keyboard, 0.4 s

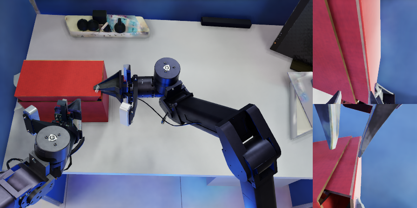R -112 684 368, -100 0 -5, 0 -99 13, 3. L -160 686 312, 14 36 92, 7 -93 35, 29. Camera 868, 5 90 43, 100 -5 0

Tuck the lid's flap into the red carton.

R> a1 f1 s1 x3 L> r5 s1 k1
